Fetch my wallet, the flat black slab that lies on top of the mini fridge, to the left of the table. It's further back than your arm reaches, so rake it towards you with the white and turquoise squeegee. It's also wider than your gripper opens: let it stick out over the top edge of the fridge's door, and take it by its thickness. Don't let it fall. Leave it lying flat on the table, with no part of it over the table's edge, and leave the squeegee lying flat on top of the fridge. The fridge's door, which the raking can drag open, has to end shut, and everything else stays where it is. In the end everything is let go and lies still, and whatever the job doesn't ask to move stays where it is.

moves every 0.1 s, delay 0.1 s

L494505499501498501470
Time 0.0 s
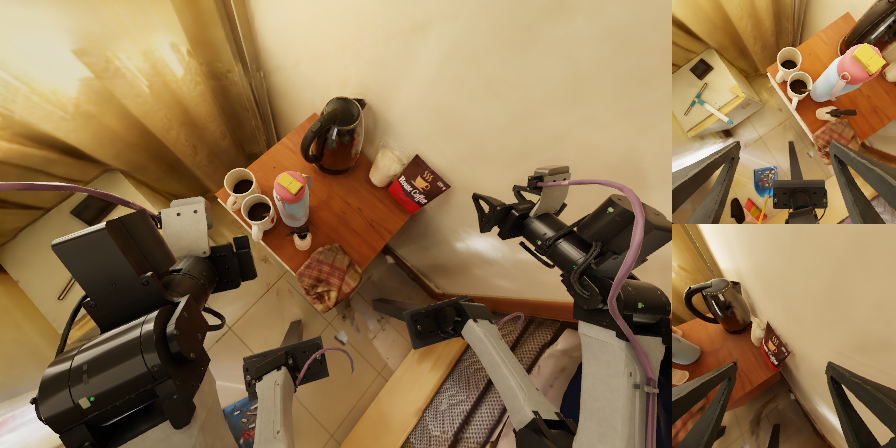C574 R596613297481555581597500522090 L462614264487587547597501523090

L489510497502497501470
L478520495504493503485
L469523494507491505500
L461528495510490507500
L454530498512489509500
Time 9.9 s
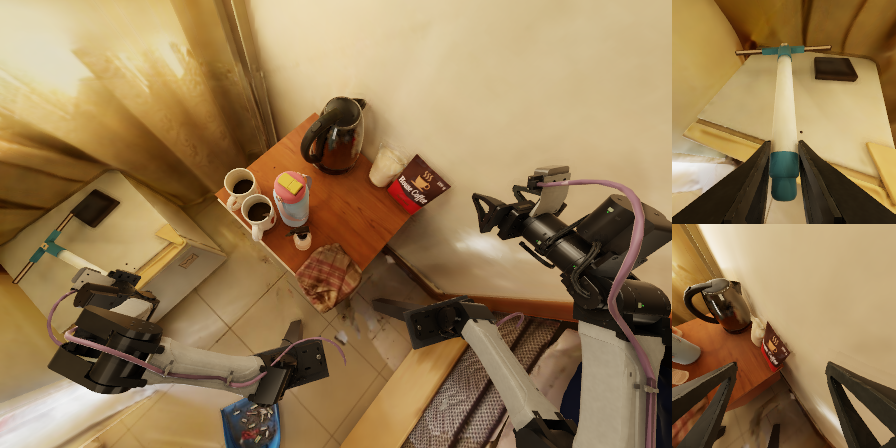C574 R596613297481555581597500522090 L348711255423554534542502591027

L477493532496508498490
L479497529496508497490
L481495528496508497490
L480490528497508499490
L480485528498507500490
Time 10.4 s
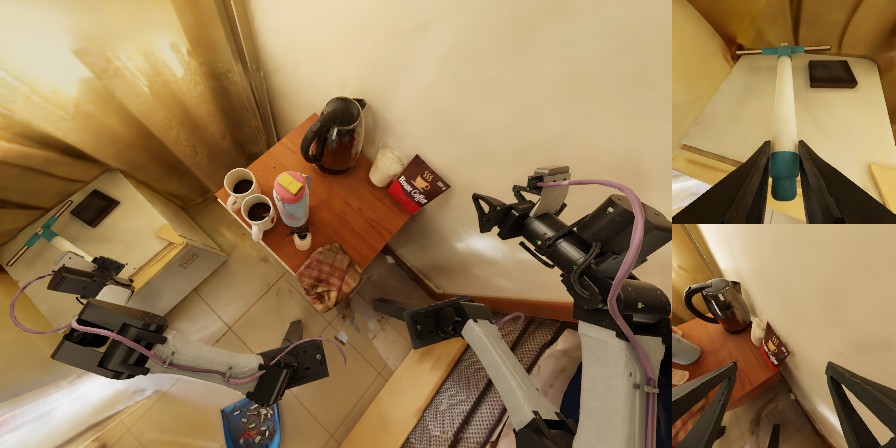C574 R596613297481555581597500522090 L338712263428560535547504588027

L481484528498507501490
L484485526499507501490
L486486523499507502490
L492487518500506502490
L495487514501505503490
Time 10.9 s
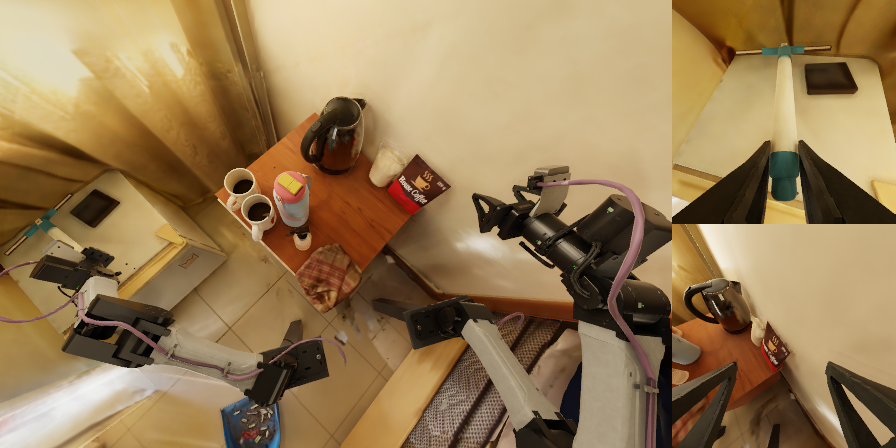C574 R596613297481555581597500522090 L332712269432563536551506586027

L497485513501504503490
L495481514502504505490
L493479514503504506490
L491477515503504507490
L491477515503504507490
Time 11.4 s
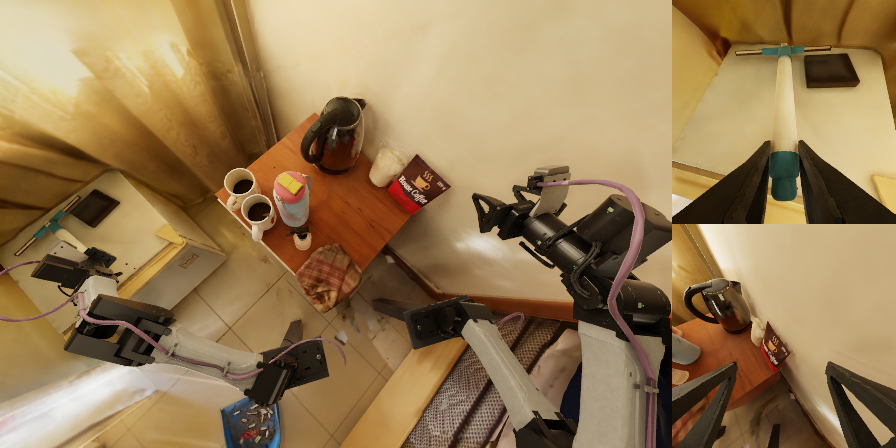C574 R596613297481555581597500522090 L333714269434567535552505585027

L491477515503504507490
L491477515503504507490
L491477515503504507490
L491477515503504507490
L491477515504503508490
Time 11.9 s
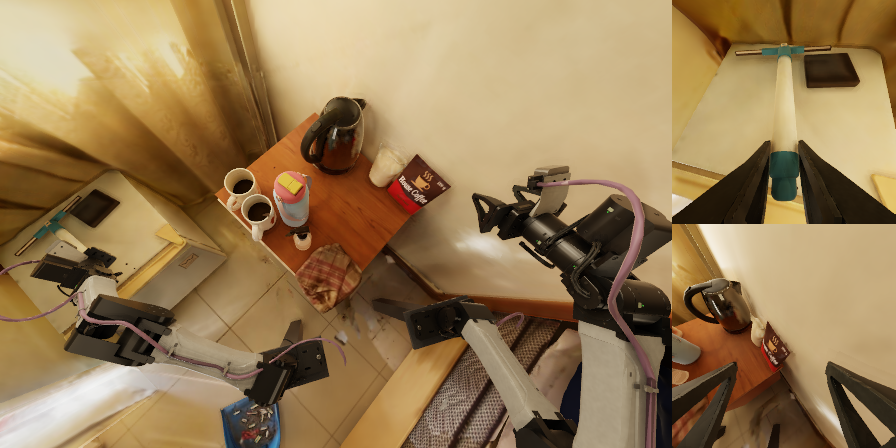C574 R596613297481555581597500522090 L333714269435567535552506585027

L491477515504503508490
L491477515504503508490
L491477515504503508490
L491477515504503508490
L492477515504503508490
L492478514504503507490
L492480511503503506490
L492482507502502505490
L492482505502502505490
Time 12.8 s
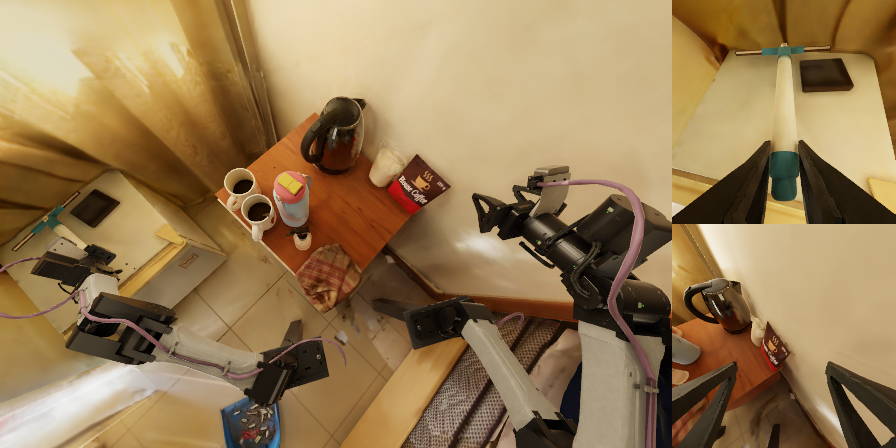C574 R596613297481555581597500522090 L333712271434565537553505585027

L492483505502501505490
L493484505502501505490
L492484505502501505490
L492484505502501505490
L493484505502501505490
L493484505502501504490
L493484505502501504490
L493484504502501504490
L493484505502501504490
L493484505502501504490
L493484505502501504490
L493484505502501504490
L493484505502501504490
L493485504502501504490
L495488503501501504490
L496490503501501503490
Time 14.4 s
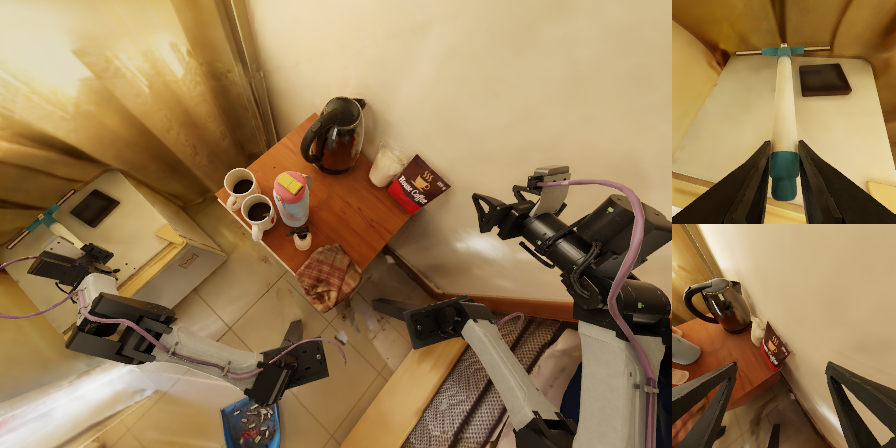C574 R596613297481555581597500522090 L332711272433563538553506584027

L497492502
L497492502
L497492501
L497492502
L497492501
L497492501
L497492501
L497492501
L497492501
L497492501
L497493501
L498493501
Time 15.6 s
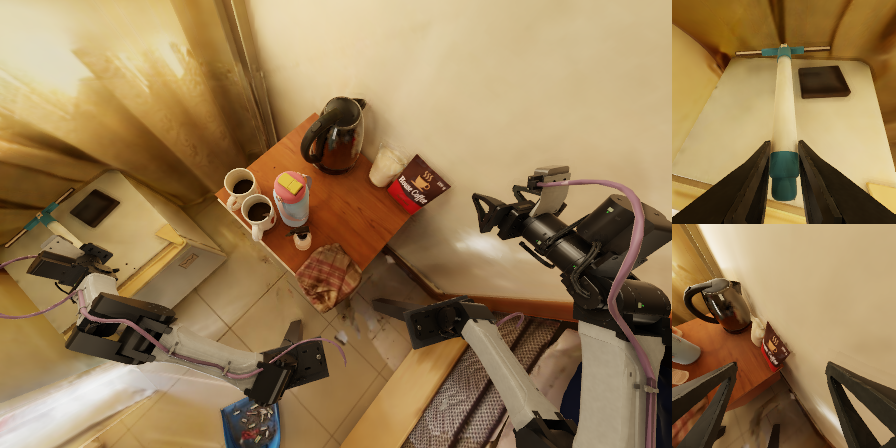C574 R596613297481555581597500522090 L331710272432563539554506584027

L498493501
L498493501
L498494500
L498494501
L498494500
L499497502
L500501503
L501508505500500502490
L503515508
L504524508
L506533506499500501490
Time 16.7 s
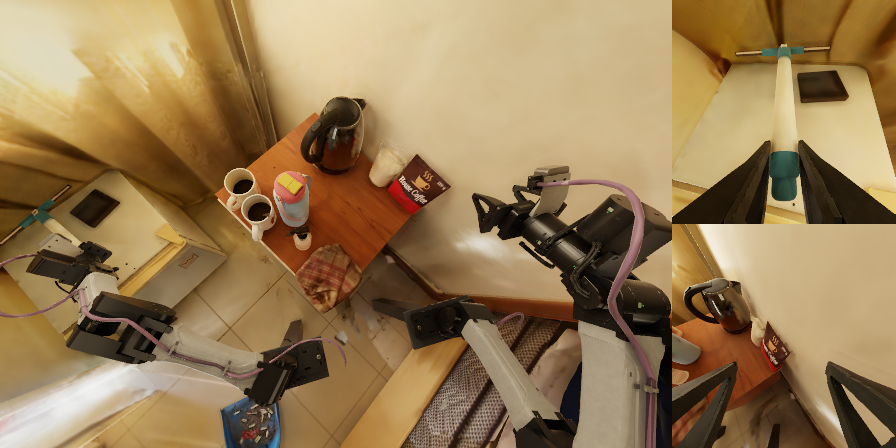C574 R596613297481555581597500522090 L331709274431560540555507584027

L506539501
L505539497
L505533495
L507525495
L509516494
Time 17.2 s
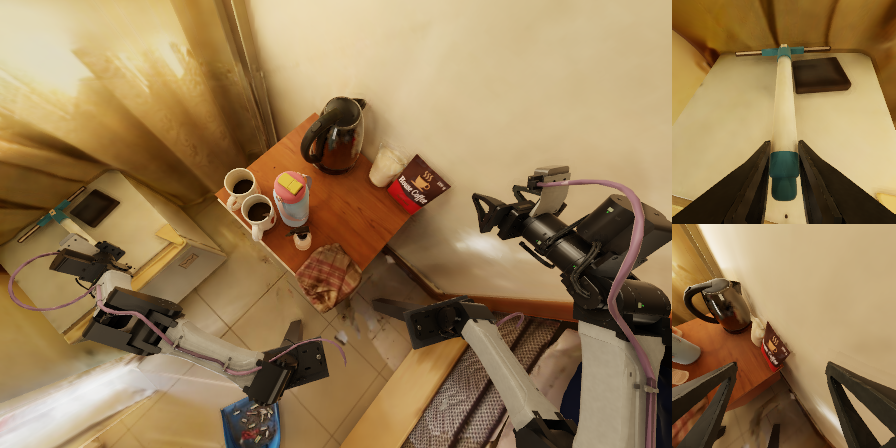C574 R596613297481555581597500522090 L332719276431560541556507583027

L513514493
L517514489498500498490
L515505487
L510495483498503500490
L509494478498504499490
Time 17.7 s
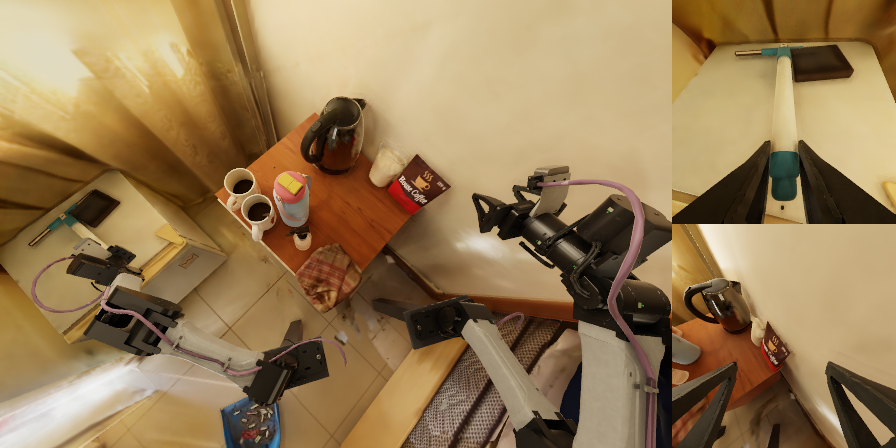C574 R596613297481555581597500522090 L337725274431559542556507583027

L507494475498506499490
L505495472498506499490
L504495471498506499490
L505495472498506499490
L506495473498507499490
